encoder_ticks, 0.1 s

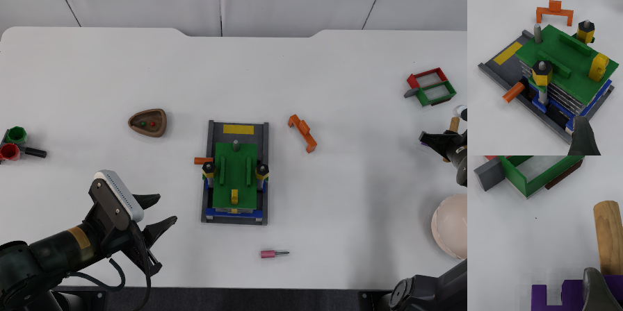R joints -31 110 -40 -11 -24 3, 365 -508 66, 64 -28 -71, -39 -92 2, 24. L joints -50 41 -23 -3 22 3, 152 118 254, 50 -64 -59, -78 -63 2, 40. Camera -1 1 858, 38 0 -92, -1 -100 0
1692,3296,1597,1925,1778,2082,24,1474,2513,1791,2010,2295,2086,40

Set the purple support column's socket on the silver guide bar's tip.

1765,3208,1563,2012,1923,1955,0,1474,2513,1791,2010,2295,2086,40
